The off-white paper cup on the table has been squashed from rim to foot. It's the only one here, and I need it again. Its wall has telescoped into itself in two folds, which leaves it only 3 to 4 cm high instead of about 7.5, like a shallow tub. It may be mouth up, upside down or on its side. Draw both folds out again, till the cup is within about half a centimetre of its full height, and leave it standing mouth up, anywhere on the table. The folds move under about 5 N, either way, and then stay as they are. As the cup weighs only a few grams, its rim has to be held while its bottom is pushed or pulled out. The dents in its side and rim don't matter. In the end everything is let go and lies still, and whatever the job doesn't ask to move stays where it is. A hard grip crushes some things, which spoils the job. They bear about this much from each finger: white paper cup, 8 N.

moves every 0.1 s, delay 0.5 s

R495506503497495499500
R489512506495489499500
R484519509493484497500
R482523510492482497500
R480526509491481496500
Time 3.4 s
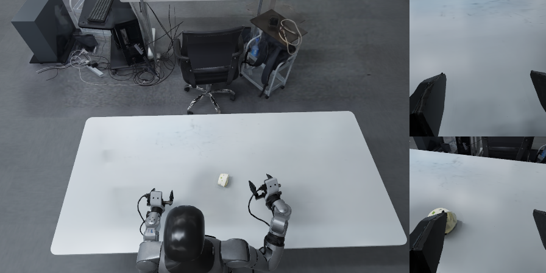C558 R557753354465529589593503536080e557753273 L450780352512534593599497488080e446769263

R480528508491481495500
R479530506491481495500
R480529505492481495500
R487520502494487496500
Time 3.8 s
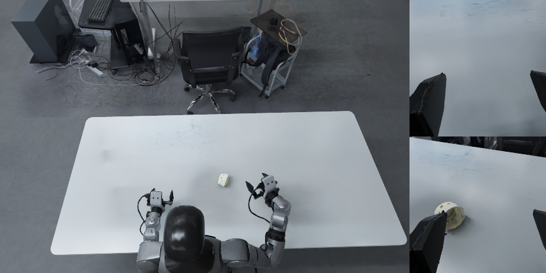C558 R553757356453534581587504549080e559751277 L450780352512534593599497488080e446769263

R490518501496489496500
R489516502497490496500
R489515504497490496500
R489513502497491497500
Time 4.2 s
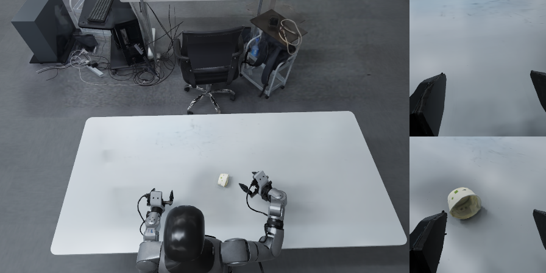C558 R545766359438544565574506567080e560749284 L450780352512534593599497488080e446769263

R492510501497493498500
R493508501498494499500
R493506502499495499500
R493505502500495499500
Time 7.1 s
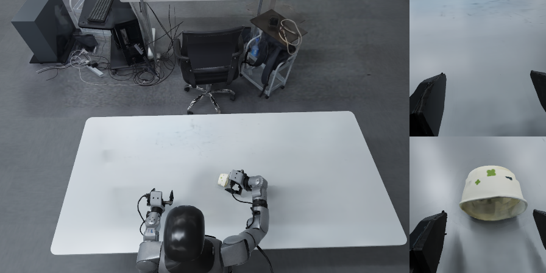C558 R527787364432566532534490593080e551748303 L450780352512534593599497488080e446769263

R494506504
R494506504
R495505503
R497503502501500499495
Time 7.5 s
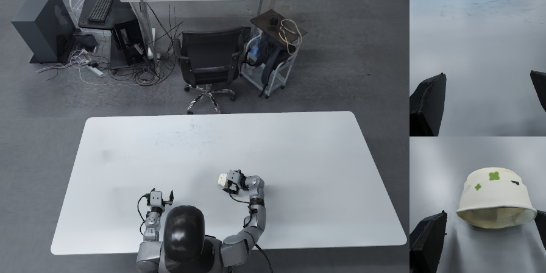C558 R525790365432567532534489594080e548749305 L450780352512534593599497488080e446769263

R498502501501500499495
R498500500501500500495
R499501499500500500495
R499501499499500500495
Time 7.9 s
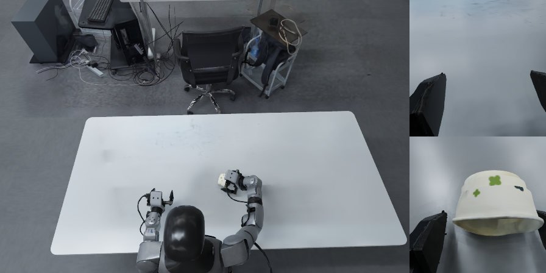C558 R523792366432567532534489594080e546749307 L450780352512534593599497488080e446769263

R499501500499500500495
R499501500500500500495
R499500500500500500495
R499499501501500500495
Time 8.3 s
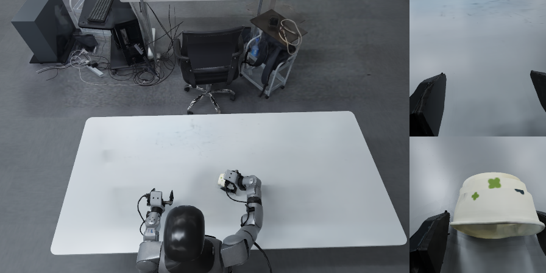C558 R522793367433567533534488593074e546749307 L450780352512534593599497488080e446769263

R499499500500499500495
R500500500500500500495
R500501499500500500508
R500499500
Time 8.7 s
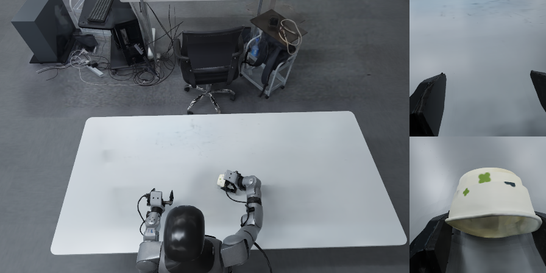C558 R522793366433567532534489593068e546749307 L450780352512534593599497488080e446769263

hold
hold
hold
R500493500499501500500 L508492502503501505500
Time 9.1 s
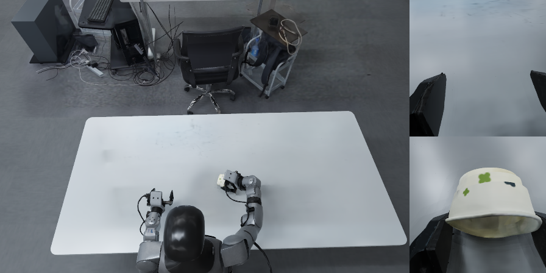C558 R522793367433567532534489593067e546749307 L450780352512534593599497488080e446769263

R500486500498502500500 L516484505506503509500
R499477501494506499500 L525475507510505514500
R498472503490510497500 L529471508511506517500
R495471503490511496500 L531472507512507519500
R493473502490511494500 L531474506512507519500
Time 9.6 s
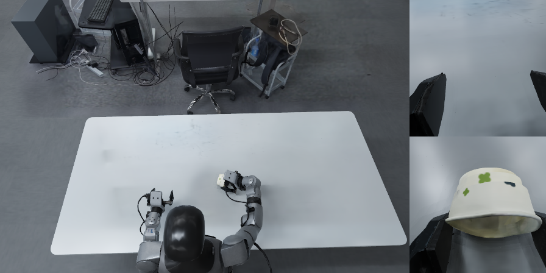C558 R522793366433567532534488593067e546749306 L450780352512534593599498488080e446769264

R491474503493509493500 L530478504512506519500
R491475503494508491500 L530480503512506519500
R491477504496506490500 L529483502512506519500
R490478504497504489500 L528486502512506520500
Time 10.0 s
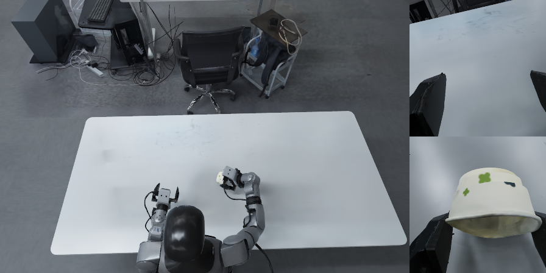C558 R521786367437571532540495591067e548748305 L458772355512526596597515483080e445769267

R488480505499502488500 L526490501512505520500
R485481505500500487500 L525491501512505520500
R482482506501497487500 L525493500513505519500
R481483506501496486500 L524495499513505519500
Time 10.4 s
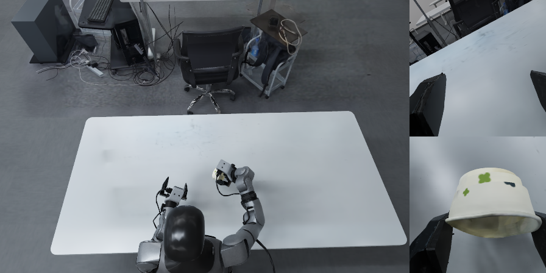C558 R516776368445578530548499588067e547745309 L468763357516515598589540479080e443770274

R489490505501498490500 L515498499509503513500
R491493505501497491500 L513497499508503512500
R490492506502496491500 L511497500508502511500
R487489508503495491500 L512497500508502511500
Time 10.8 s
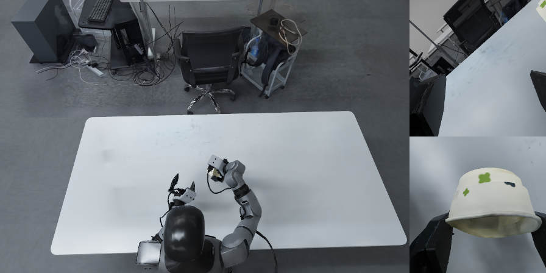C558 R511769369455584530548495588067e544739315 L477759358521507598578559479080e442769280

R492492507503497492500 L508499500507501509500
R495494506503497494500 L505498501506501508500
R495493506503497495500e495487505 L504498501506501506500
R494492506503497495500e495486505 L504497501505501506500
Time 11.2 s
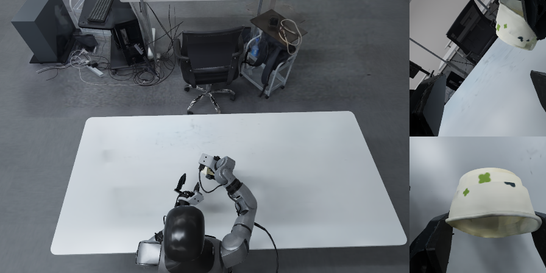C558 R504765369465589528540488591067e539733320 L485758358526501596563575482080e441769284

R494493505502497496500 L504497501505500505500
R496495505502497496500 L504497501505500505500
R493494505502497496500 L503498501505500505500
R494493505502498497500 L502496501505500504500
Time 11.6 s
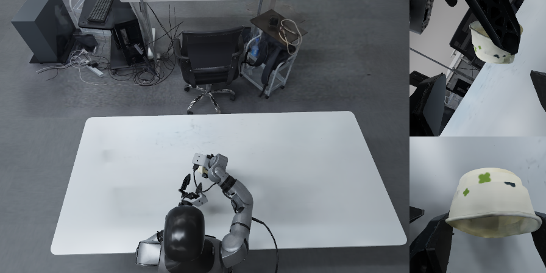C558 R500763370470591527534484593067e535730322 L488759357529499596556582484080e441768286

R498495505 L501496502504500503500
R501496505 L499496502503499502500
R501495504 L499495503503499501500
R501495504 L498495503
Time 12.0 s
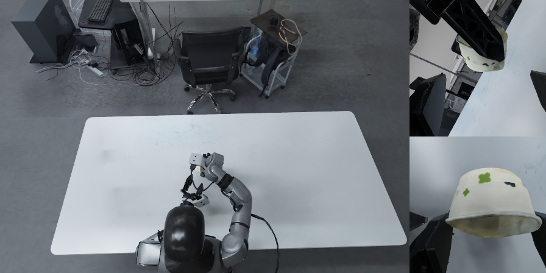C558 R498761371473592527527480594067e533726324 L490760357531497595550585486080e441768287

R500495504 L498495503
R501495504 L498496502
R501496503 L498497502
R500498502 L499498501
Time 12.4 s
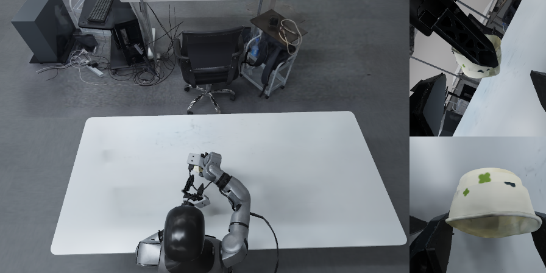C558 R496761371474593527525480595067e532725324 L491760357532497595548587487080e441768287

hold
hold
hold
hold
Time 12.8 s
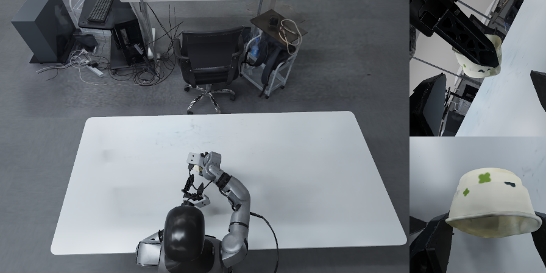C558 R496760372475593528525479594067e531725324 L491759357532495595547587488080e441768288

L500498508
L501496516
L504497524498501498500
L506499525497501498500
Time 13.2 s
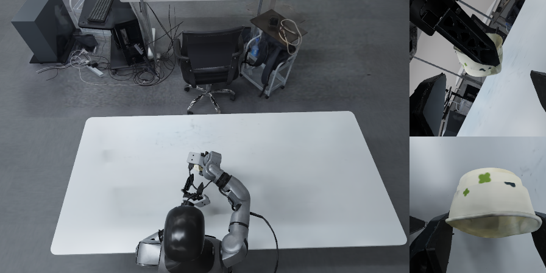C558 R497760372475593528526478594067e531725324 L491758357531495595547587489080e441768288

L505500522498501498500
L505501518
L505501515
L505500513
L504500510
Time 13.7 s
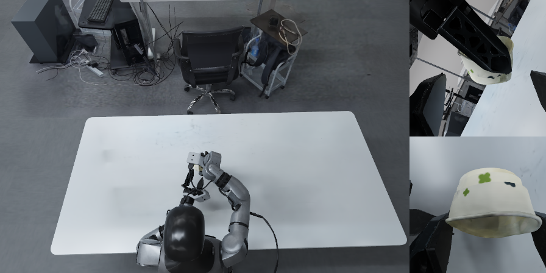C558 R496760372475593528526478594067e531725324 L491756363531493595548587490080e442767292

L503500509498501498500
L503500508
L504499508
L504499508
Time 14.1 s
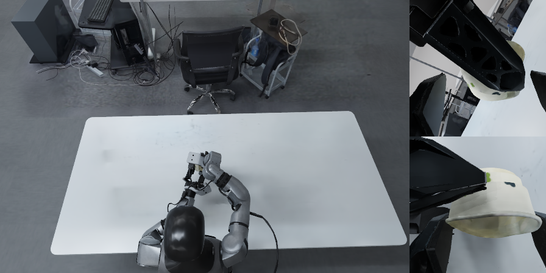C558 R496760372475593528526478594067e531725324 L492756370532494595548587489080e444765297

L503499507
L502500504499500499495
L502500502500500499495
L502499501500501499494
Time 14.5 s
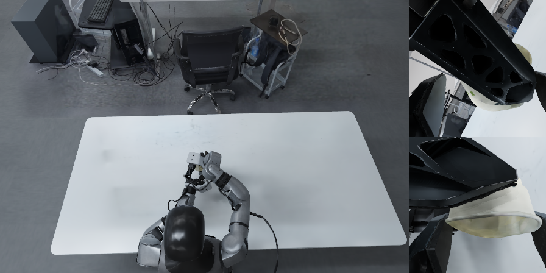C558 R496760372475593528526478594067e531725324 L493756373532495595549586488080e445765299

L501499501500501499494
L501498501500501499494
L500498501500500499494
L500499501500500500494
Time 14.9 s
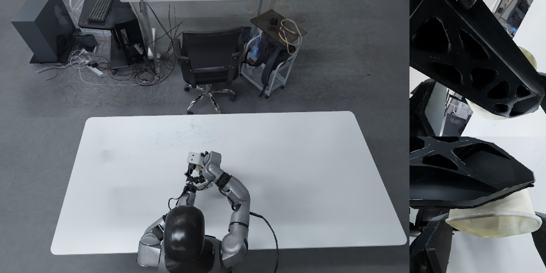C558 R496760372475593528526478594067e531725324 L494756374532495595549586488077e446764300

L500499501500500500494
L500498501500500500494
L500498500500500500494
L500498500500500500495
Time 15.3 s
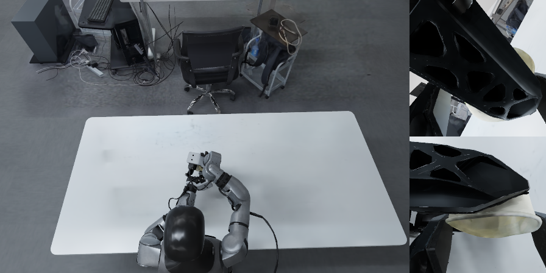C558 R496760372475592528526478594067e531725324 L494756375533495594549586488069e446764300

L499498500500500500495
L499498500501500500507
hold
hold
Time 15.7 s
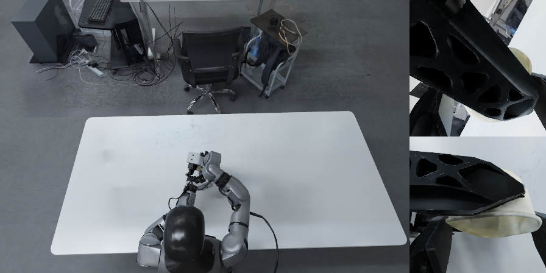C558 R496760372475592529526478594067e531725325 L494756375533495594549586487064e446764300

hold
R501501499500500500514
R501501499500500500509
L501501500
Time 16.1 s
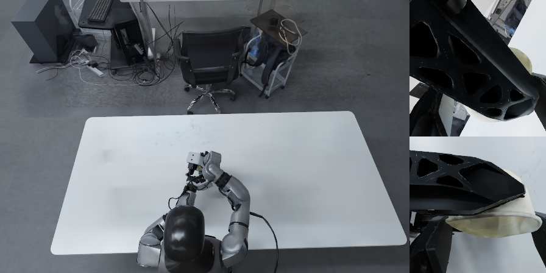C558 R496760372474592529526478594067e531725325 L494757375533496594549586487064e446764300

L502504499
L502504499
L501504499
R508494497 L501504499
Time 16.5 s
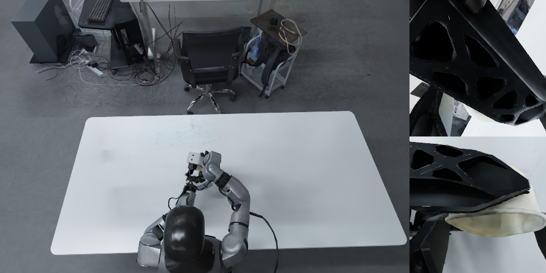C558 R496760372475592528526478594075e531725324 L494755375532494594550586489064e446764300

R516490493 L501503499
R517487490499501505491 L501503499
R512488489499501510491 L501502500
R505490492498503516484
R500492495499504520488
R497492497499504522482
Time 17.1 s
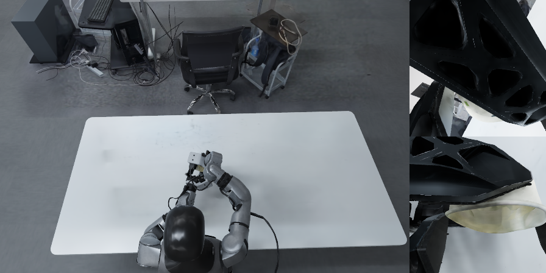C558 R499759372475592529526478594076e533725324 L494755375533494594549586489064e446764300

R498491499500505522487e513511490
R498489499500505522482e512510491
R496491498499504522487
R496491498500504522482
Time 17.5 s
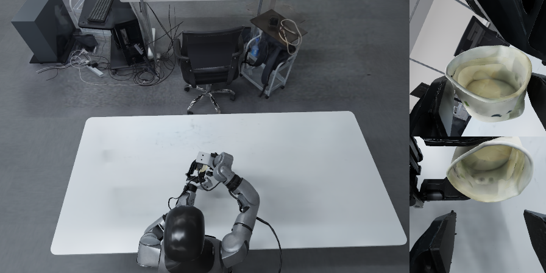C558 R504756369466590528532483593060e541726321 L494756375533495594549586488064e446764300

R497490499500505522487
R496490498500504523483
R497489498500504522488
R497490499501504521484
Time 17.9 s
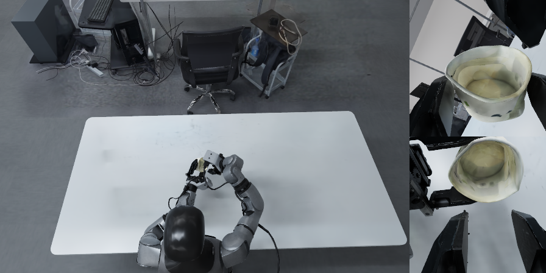C558 R505755368447580529542495591037e545731318 L494756375533495594549586488064e446764300

R497490499501503519489
R497492499501501512500
R497494499501500506500
R496497499
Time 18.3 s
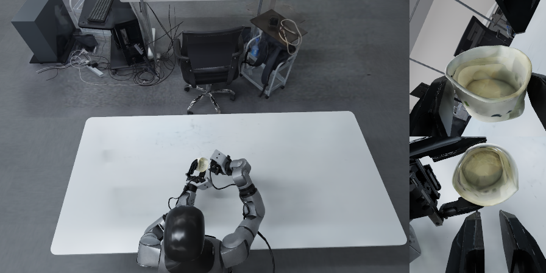C558 R505754367431565532548509587014e547737314 L494756375533495594549586488064e446764300

R496499498
R496499498
R495499498
R497500498
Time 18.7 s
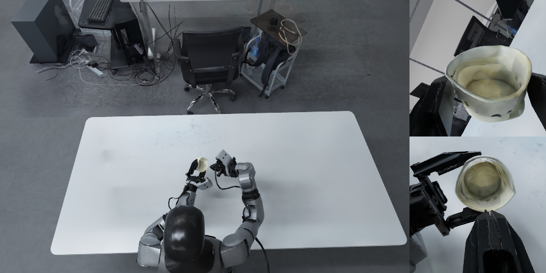C558 R506752368422552535550518584000e547742312 L494756375533495594549586488064e446764300

R498500499
hold
hold
hold
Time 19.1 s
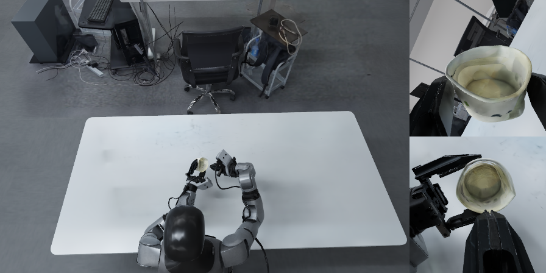C558 R505751367422551535550518584000e547742311 L494756375533495594549586488064e446764300

R491504504
R482508507
R474513512
R472516516
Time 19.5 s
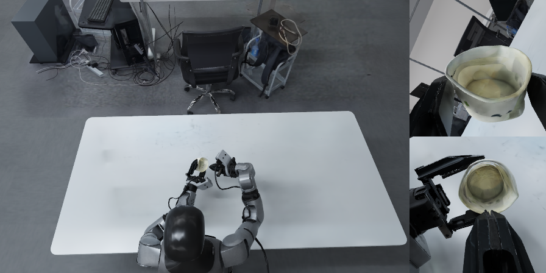C558 R505751367421551535550519585000e547742312 L494756375533495594549586488064e446764300

R475516516
R480515514
R485512512
R486511510
R485510510 L501498499
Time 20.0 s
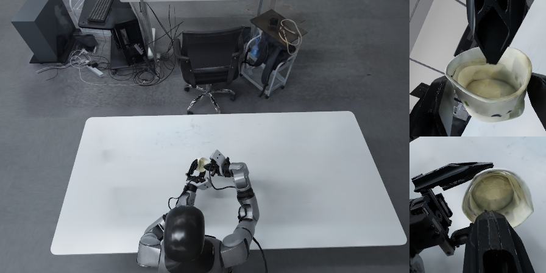C558 R497754369420549534548521585000e542744313 L494756375533495594549586488064e446764300

R484511511 L505495497
R485511510 L506495496501502498500
R485511509 L505495497
R490508506 L505496497
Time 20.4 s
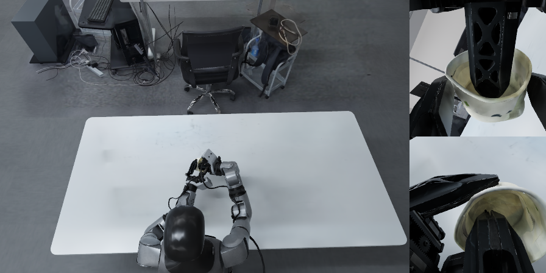C558 R490759372420550533549521585000e536745315 L494756375532495595549586488064e446764300

R493505503 L507493497502503498500
R502499497 L509492497503504498500
R509495493 L509492497503504498500
R518488487 L508492497502503499500
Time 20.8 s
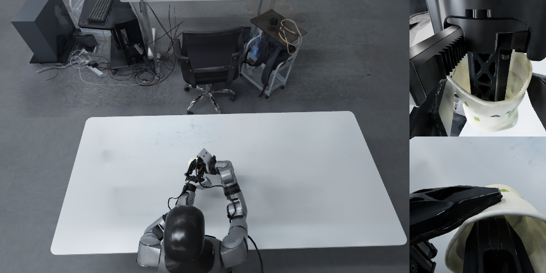C558 R485762375420549534549521585000e532745317 L492758376530497595548587488064e446764300

R524484483 L503495499
R521484484 L497499502
R525478484 L491508504498496502500
R531475482 L491508504498496502500
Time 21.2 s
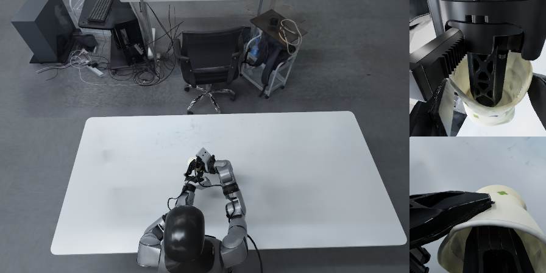C558 R484763377420549535550520584000e531744317 L491758376529498596549586487064e446764300

R529478483 L493506503499497502500
R520482486 L495504502
R510490492 L497503501
R505495497 L498502501
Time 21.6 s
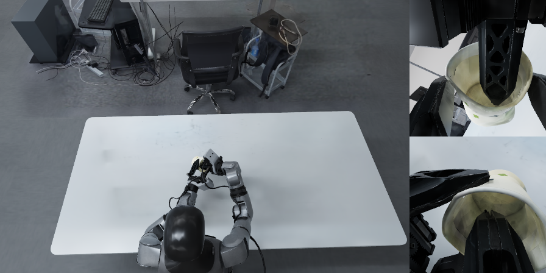C558 R493758372422551535550519584000e539744315 L496754374535493593551585488064e447764300

R501499499
R502500499
R502499500
R502499500
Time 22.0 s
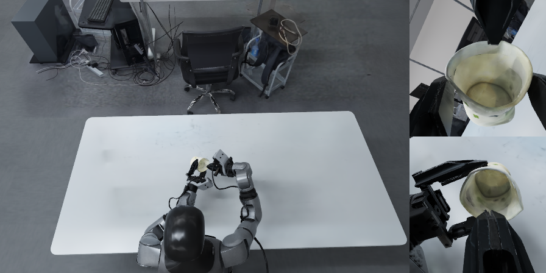C558 R502752368421551535550519585000e545742312 L495755375533494594549586488064e447764300

hold
hold
hold
hold
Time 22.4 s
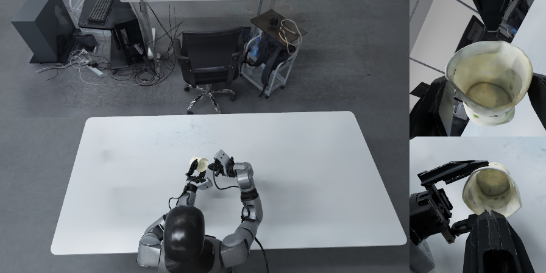C558 R503751367421550535549519585000e546742312 L494756375532495595549586488064e447764300

hold
R504500498503499500500 L498508493497502502500
R508499495507498499500 L497517487494503505500
R508509493510496499514 L497525480489506502500
R504517492512495499506 L499530477486508498500
R501513495509496499500 L501520483489507496500
R497514496508497499513 L502515487490506492500
R497520496507498499517 L502515489488505488500
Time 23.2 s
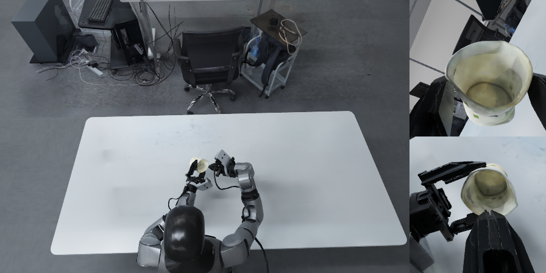C558 R505751367421550535549518585000e547743311 L493758374533497594548587486064e446764299

R496526495506498500522 L501518489485505485500
R495524495506498500514 L500515491485505484500
R496523495505498500517 L501512492486504483500
R497522494504499500512 L501512493485504483500
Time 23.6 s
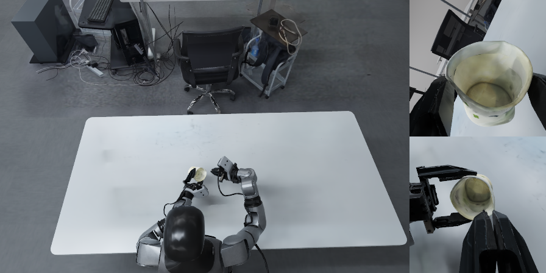C558 R507756364419547536545509589007e549747305 L492768367539510592547583471064e441766294

R497519493503499500515 L501513494485503483500
R497518493502499500510 L502511494485503482500
R497515492502499500514 L502510495485502482500
R497515492502499501510 L503509495485502482500
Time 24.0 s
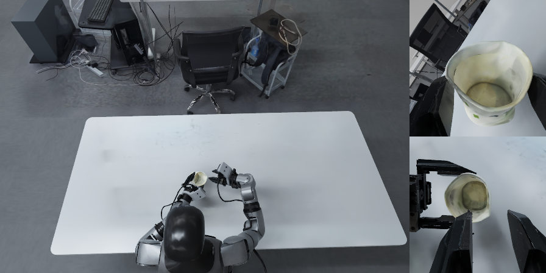C558 R506764362418544537543504590035e548752300 L492774364546517587559568456064e440767289

R498513491502499501513 L503509496485501482500
R498511491501500501508 L503509496485501482500
R499510490501500501511 L503508496484501482500
R499507490501500501508 L503507496484501482500
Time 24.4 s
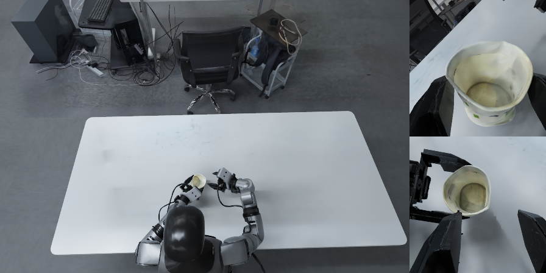C558 R506770360418542538543502590054e548755296 L491779362551522583569548445064e439768286

R500504490502499501509 L504508496487500484500
R500503490501499501505 L504509496489500488500
R500502491 L504506496492501491500
R500500491 L504504497496501494500
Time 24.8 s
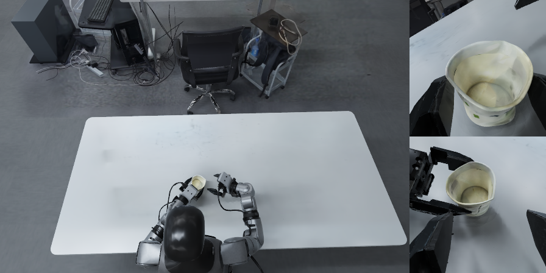C558 R506774357418541539543501590070e548757293 L491782362556524579576523439064e441769285

R501499490501500502500 L504504496498501496500
R502499490 L505505496499502497500
R501499491 L505504496
R499498493 L505502497
